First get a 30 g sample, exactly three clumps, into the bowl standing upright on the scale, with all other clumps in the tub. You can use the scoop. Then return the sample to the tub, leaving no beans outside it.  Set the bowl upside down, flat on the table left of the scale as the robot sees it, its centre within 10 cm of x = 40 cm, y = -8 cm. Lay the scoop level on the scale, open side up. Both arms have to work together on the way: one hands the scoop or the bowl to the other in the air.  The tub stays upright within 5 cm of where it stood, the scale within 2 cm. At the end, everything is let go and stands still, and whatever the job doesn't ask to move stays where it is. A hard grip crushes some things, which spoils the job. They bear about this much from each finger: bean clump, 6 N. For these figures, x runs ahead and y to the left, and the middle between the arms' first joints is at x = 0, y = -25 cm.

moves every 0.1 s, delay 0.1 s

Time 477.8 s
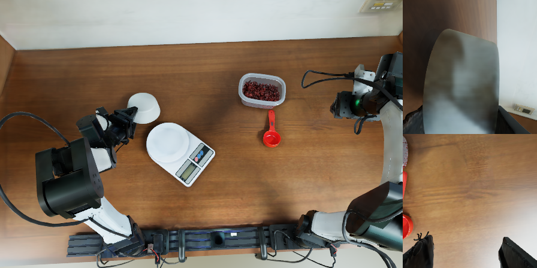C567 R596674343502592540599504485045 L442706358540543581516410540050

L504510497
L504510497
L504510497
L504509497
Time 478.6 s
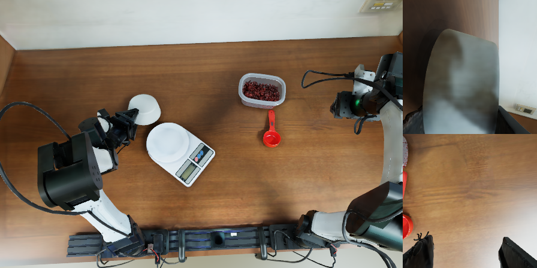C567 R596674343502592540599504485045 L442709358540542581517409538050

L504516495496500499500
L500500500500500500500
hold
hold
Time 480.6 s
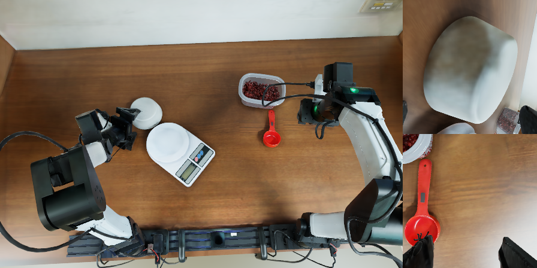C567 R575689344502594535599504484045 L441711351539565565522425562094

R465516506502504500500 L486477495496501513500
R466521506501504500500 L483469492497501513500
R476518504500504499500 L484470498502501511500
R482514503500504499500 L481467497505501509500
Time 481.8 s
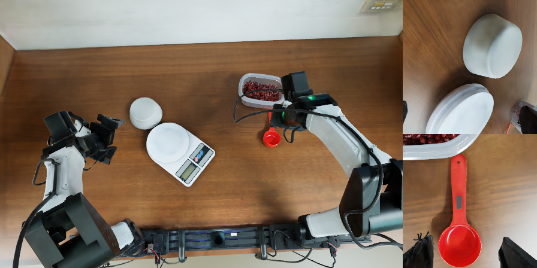C567 R560699346504593535598503479045 L432695334531579554530439573094

R494499502 L494480500506503503500
R494499503 L494479501506502503500
R494499503 L494479502506502503500
R495499503 L494480502506502503500
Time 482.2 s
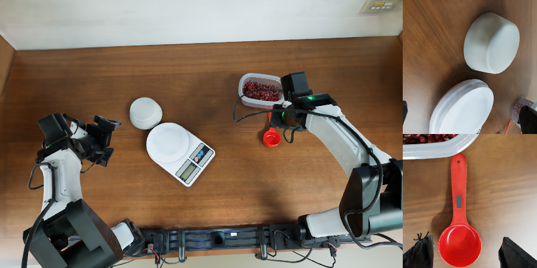C567 R560699346504594535598503479045 L431693332531578554531438572094

R494499503 L493481501505502502500
R494499503 L494481501505502502500
R494499503 L495483504506502503500
R494499503 L497484506506502503500
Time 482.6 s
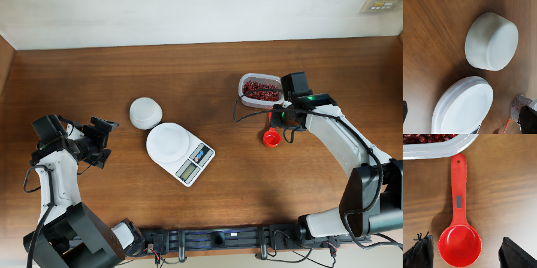C567 R560699346504594535598503479045 L430691330531578554531438572094

R494499503 L497486506505501503500
R496499502 L497487506505501502500
R498499501 L497487506505501502500
L497487506505501502500
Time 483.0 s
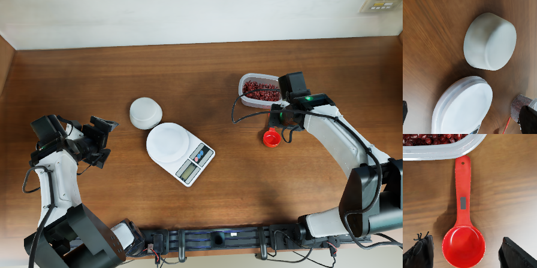C567 R558699346504593536598503480045 L430691330531578554531438572094

L497487506505501502500
L497487506505501502500
L498489505504501502500
L499494503503501501500
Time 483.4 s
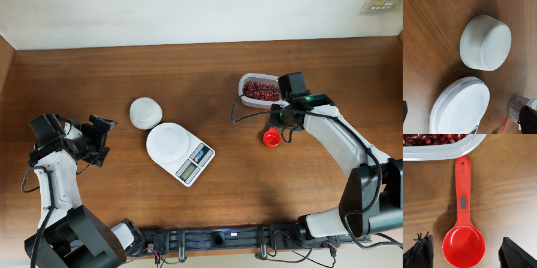C567 R558699346505593536598503480045 L429688331530577556533436570094

L499498501
hold
hold
hold
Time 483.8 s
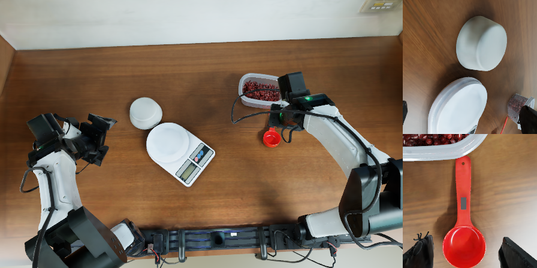C567 R558699346505593536598503480045 L429688331531576557533435569094

hold
R500508504
R500516507
R501528509
R502535507497499500500
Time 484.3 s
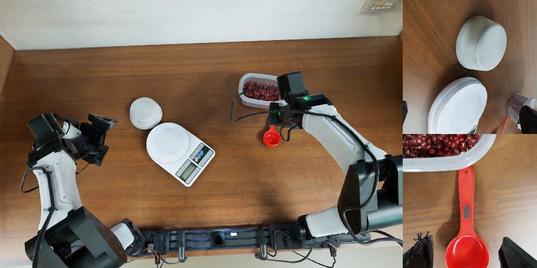C567 R558701350504592539598504480045 L429687331531576557533435569094

R503527504497499500500
R504524502497499500500
R503520504
R503521503
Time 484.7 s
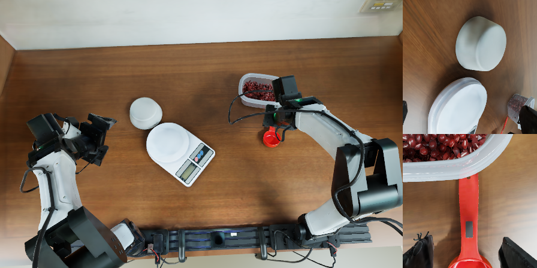C567 R557710353504592538598504480045 L429687331530576557533435568094

R503520500497499500500
R503516500
R503514500
R504513499
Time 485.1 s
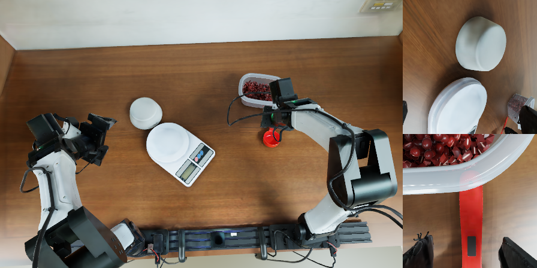C567 R557715354504592538598504480045 L429687331530576557533435568094

R504511499
R504510499
R504509499
R504506499
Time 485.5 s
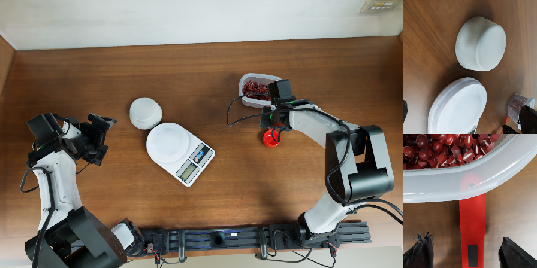C567 R557718355504593538598503480045 L429687331530576557533435568094

R505503498
R505502498
R505502498
R505502498
R505502498
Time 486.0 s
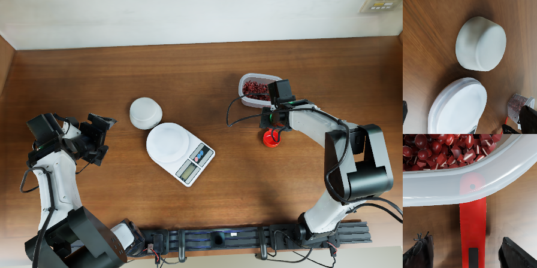C567 R557718355504593538598503481045 L429687331530576557533435568094

R503502498
R501502498
R500502498
R500502498
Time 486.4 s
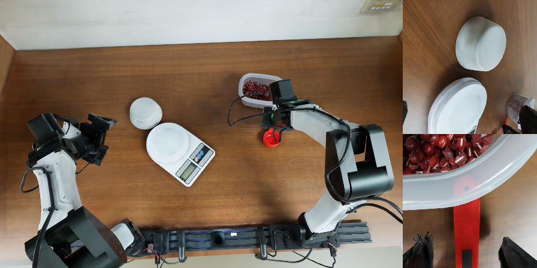C567 R558718355505593538598503481045 L429687331530576557533435568094

R500502498
R500501498
hold
hold
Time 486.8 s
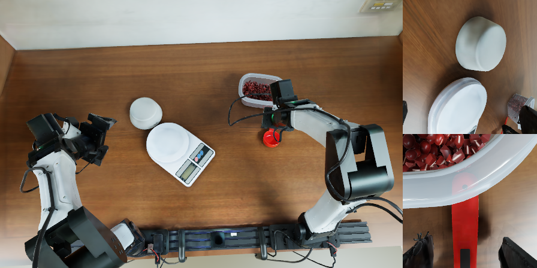C567 R558718355505593537598503481045 L429687331530576557533435568094

hold
hold
R499500500500500500464
R500500500500500500464
R500500500500500500483
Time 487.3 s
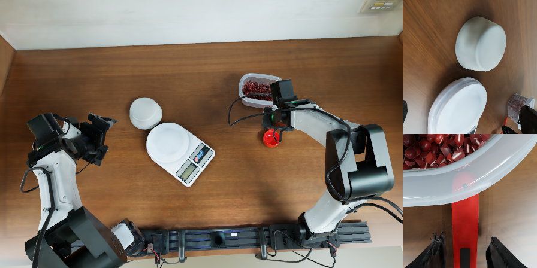C567 R558718354504593537598503481022 L429687331530576557533435568094

R500500500500500500493
R500500500500500500493
R500500500500500500493
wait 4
R499496495
R499491489
R497482482501500501490
R494473477
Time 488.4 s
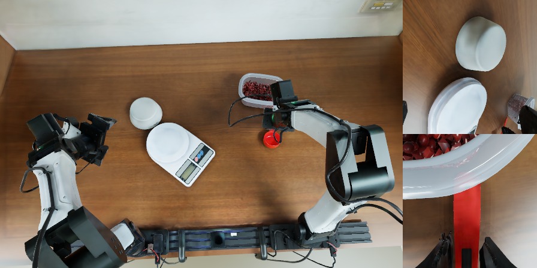C567 R559718352505594535598502481018 L429687331530576557533435568094

R486460482504499501490
R479451489506498502490
R464450496507496502490
R454450503508496502490
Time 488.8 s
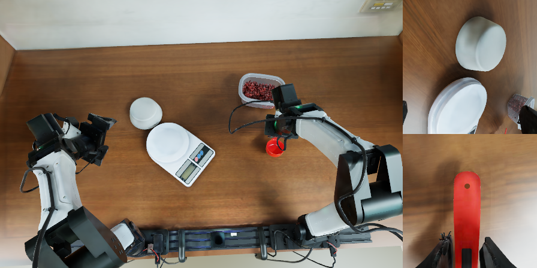C567 R555709341504595530599501484018 L429687331530576557533435568094

R449457511509496502490
R451465512509498502490
R454472512508500501490
R468481510507502500490
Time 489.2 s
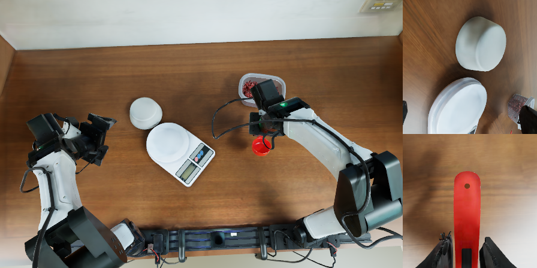C567 R541701341499595532600504492018 L429687331530576557533435568094

R467486509506502500490
R464486509505501500490
R454484510505499500490
R467485509506500500490
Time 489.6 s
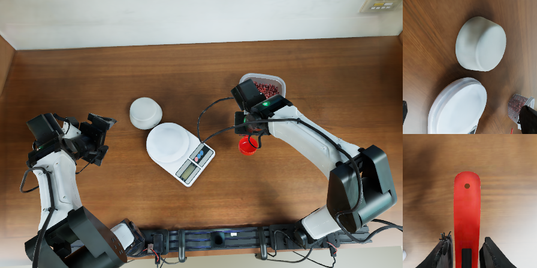C567 R528700341498594533600504495018 L429687331530576557533435568094

R467485509506501500490
R463484509506501500490
R453484509506499500490
R463486507505500501490
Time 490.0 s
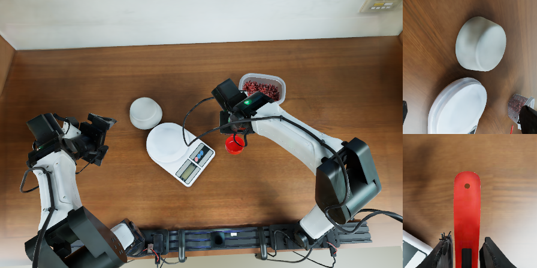C567 R518699341498594533600503497018 L429687331530576557533435568094

R464486507505500501490
R460486508506500501490
R451486508506499501490
R464488506505500501490
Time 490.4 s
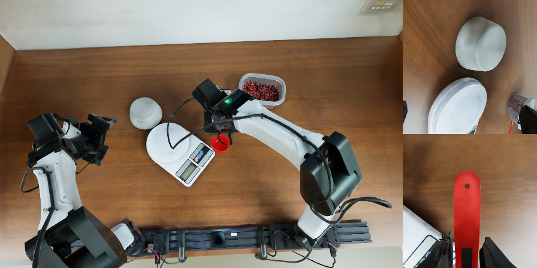C567 R507698341497594533600503500018 L429687331530576557533435568094

R465489506505500501490
R462490507506500500490
R451491507506499501490
R461493505505499501490
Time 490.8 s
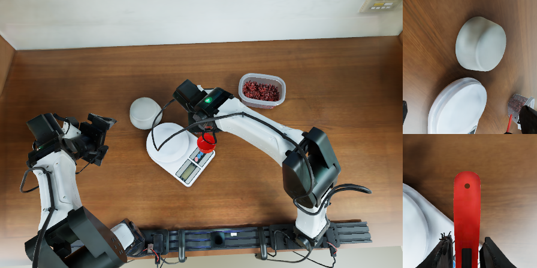C567 R495698341496594533600503503018 L429687331530576557533435568094

R462493505505499501490
R460493506505499501490
R453494506506499502490
R462495503505499501490
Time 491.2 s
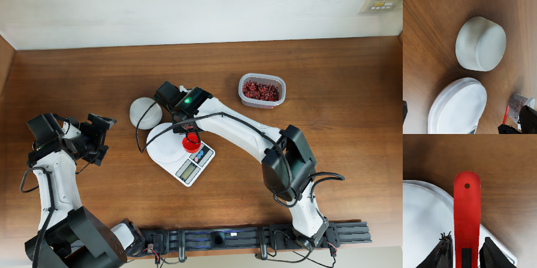C567 R482699342495594533600503507018 L429687331530576557533435568094

R468497504505500501490
R472498506506500501490
R473499505506500502490
R476500502505500501490
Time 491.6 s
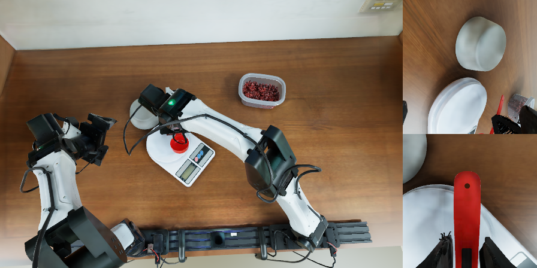C567 R474702342494594533600503509018 L429687331530576557533435568094

R480497502505501501490
R483496503505501501490
R485496503505501501490
R486497502505501501490
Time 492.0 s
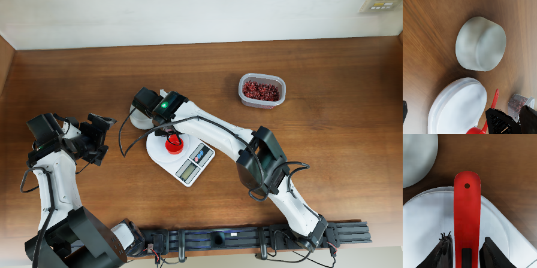C567 R471704343494594533600503509018 L429687331530576557533435568094

R486498502504501501490
R486499502505501501490
R487497502505501501490
R488495501505501501490
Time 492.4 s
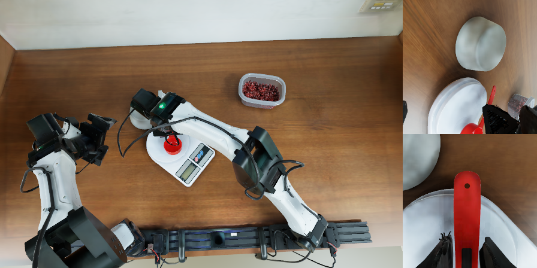C567 R470706343495594533600502509018 L429687331530576557533435568094

R488493502505501502490
R488492502505501502490
R489491502505501502490
R489491502505501502490
R489491502505501502490
R489491502505500502490
R489491502505500502490
R489492502505500502490
R489491502505500502490
R489492502505500502490
R489491502505500502490
R489492502505500502490
R489492502505500502490
R489491502505500502490
R490492501505500501490
R490492501505500501490
R490491502505500502490
R490492502505500502490
R490492501505500501490
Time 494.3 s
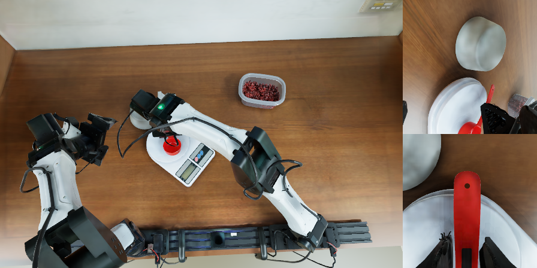C567 R469707343495594533600502508018 L429687331530576557533435568094

R490492501505500501490
R490492501505500501490
R490492501505500501490
R490492501505500501490
R491492501505500501490
R492493501504501501490
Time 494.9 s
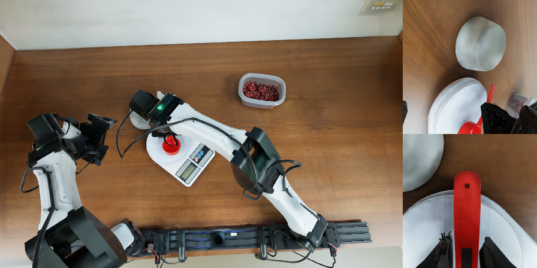C567 R468706343495594534600502509018 L429687331530576557533435568094

R495495502503501501490
R497495503
R498497503
R497497502
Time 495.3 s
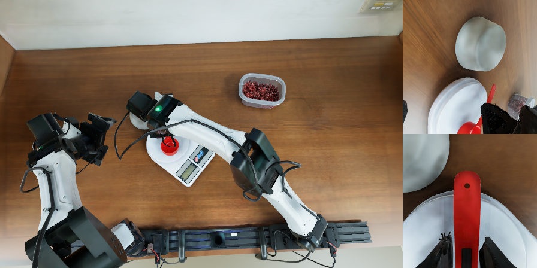C567 R467706342494593536600502509018 L429687331530576557533435568094

R498498501
R498499501
R499502500
R500504498
R502507496
R503507495
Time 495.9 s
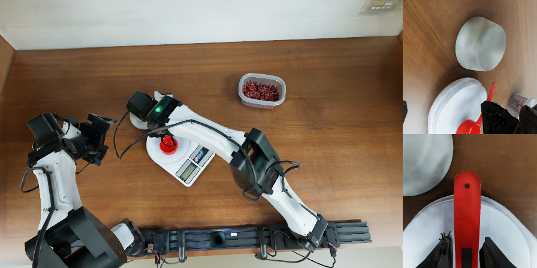C567 R466706343493593537600504509018 L429687331530576557533435568094

R503506496
R502505497
R502504497
R502505498
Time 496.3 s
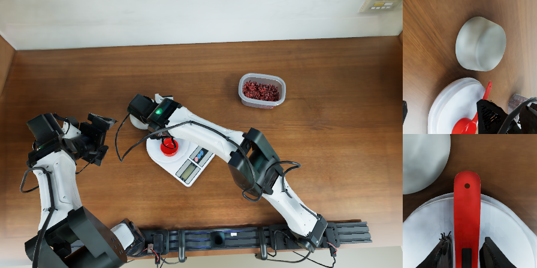C567 R467708343493593537600503509018 L429687331530576557533435568094

R500500500500500500490
hold
hold
hold
R499500500500500500527
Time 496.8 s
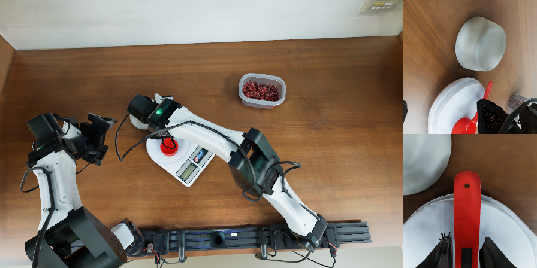C567 R466708343493593537600504509018 L429687331530576557533435568094

R500500500500500500527
R500499500500500500517
hold
R500495500
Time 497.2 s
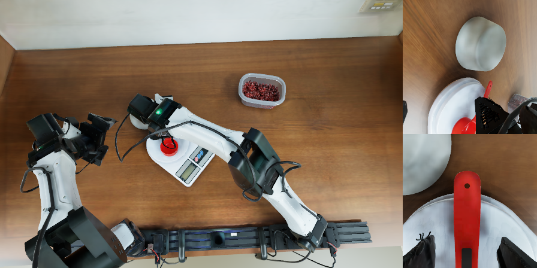C567 R466708343493593537600504509043 L429687331530576557533435568094

R500491499
R499477499
R499466499
R501456498503500503500
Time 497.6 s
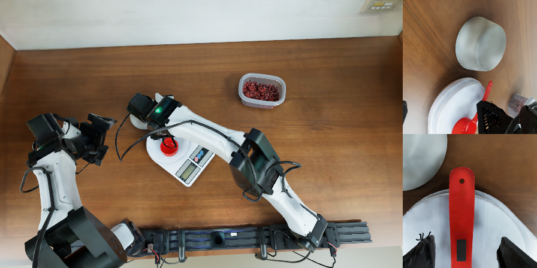C567 R468705342495593536600502509043 L429687331530576557533435568094

R504453497504500505500
R517455493503500504500
R526449492503500504500
R529455492502500503500
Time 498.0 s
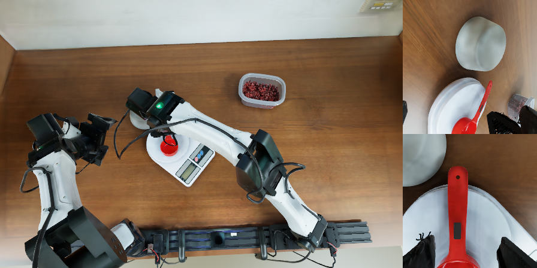C567 R470698340495593536600502509043 L429687331530576557533435568094

R533466492
R537478492
R537481495
R530479497
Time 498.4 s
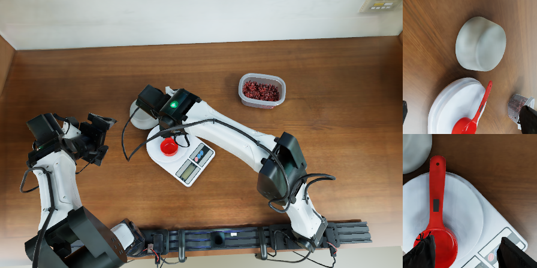C567 R479690337495593536600501509043 L429687331530576557533435568094

R521481498501499503500
R518484497501499503500
R517486497501499503500
R517486497
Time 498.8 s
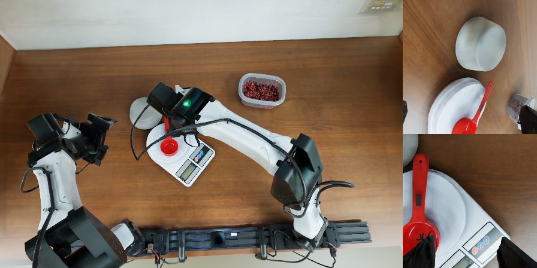C567 R485687336495593537600501509043 L429687331530576557533435568094

R515485498501500503500
R514485497501500503500
R514487497500500503500
R514487497500500503500
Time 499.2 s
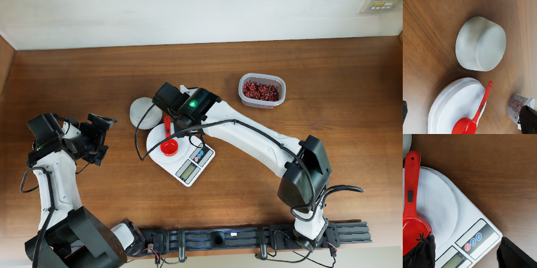C567 R488686335496593537600501509043 L429687331530576557533435568094

R513487498501500504500
R510488498501500504500
R507489499501499503500
R506490499500499503500
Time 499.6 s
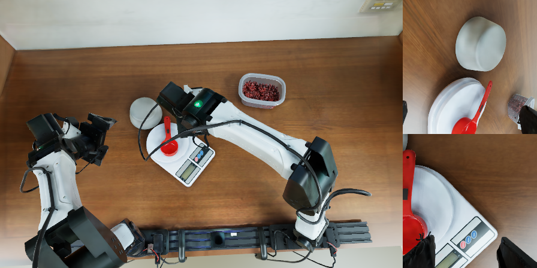C567 R490685335495593537600501509043 L429687331530576557533435568094

R506490499500500503500
R506490499500500503500
R506490500500500503500
R506490500500500503500
R506490500500500503500
R506490499500500503500
R506490499501500503500
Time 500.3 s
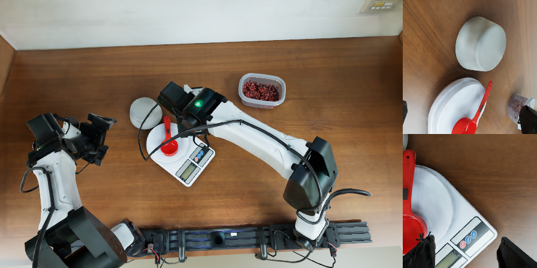C567 R491685335495593537600502510043 L429687331530576557533435568094

R505491499
R504493498
R503494499
R504494499
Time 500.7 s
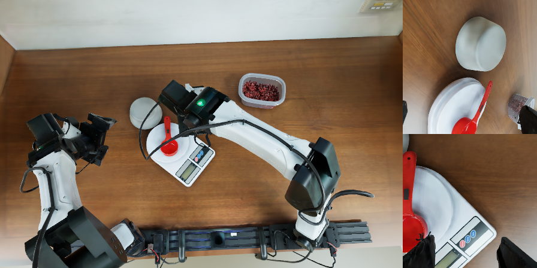C567 R491684335494593537600502510043 L429687331530576557533435568094

R504494499
R504495499
R504495499
R503494499
R503494499
R503494499
R503494499
R503494499
R503494499
R503494499
R503494499
R502496500
hold
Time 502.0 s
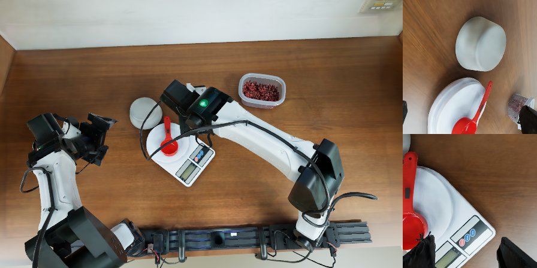C567 R492683335493592538599504510043 L429687331530576557533435568094

hold
hold
hold
hold
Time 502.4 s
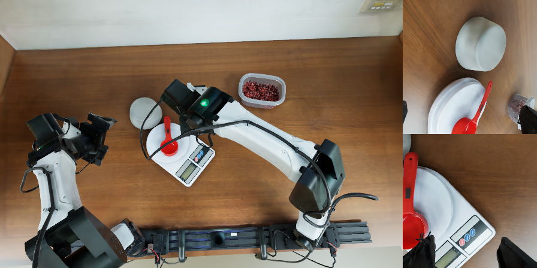C567 R492683335493592537599504510043 L429687331530576557533435568094

hold
hold
hold
hold
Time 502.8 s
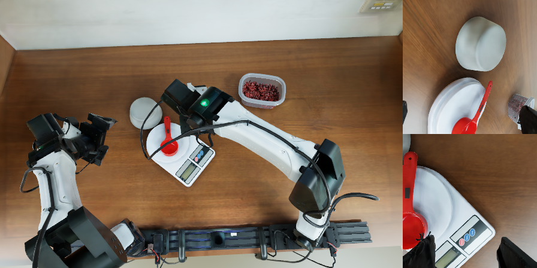C567 R492683335493592537599504510043 L429687331530576557533435568094

hold
hold
hold
hold
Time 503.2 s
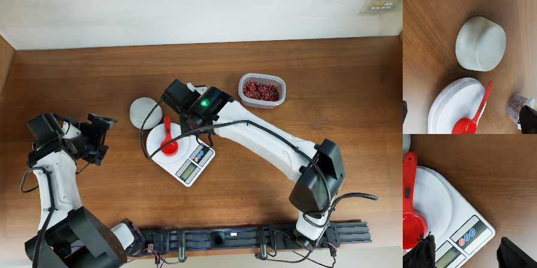C567 R492683335493592537599504510043 L429687331530576557533435568094

done
